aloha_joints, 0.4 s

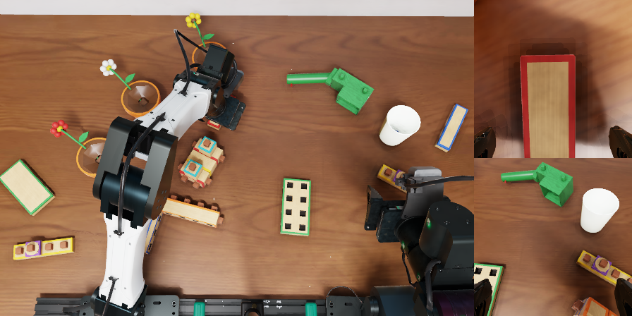R joints 4 26 37 -47 1 1, 208 -246 220, 81 2 -59, 2 -100 1, 82. L joints -21 130 93 -35 3 5, 466 72 19, 29 -14 -95, -44 -90 0, 74. Camera 24 31 901, 34 0 -94, 0 -100 0
[-0.365, 2.264, 1.617, -0.612, 0.048, 0.086, 0.82, 0.073, 0.448, 0.641, -0.826, 0.021, 0.013, 0.91]

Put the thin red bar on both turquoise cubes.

[-0.366, 2.262, 1.608, -0.588, 0.043, 0.075, 0.83, 0.064, 0.443, 0.645, -0.825, 0.016, 0.019, 0.92]
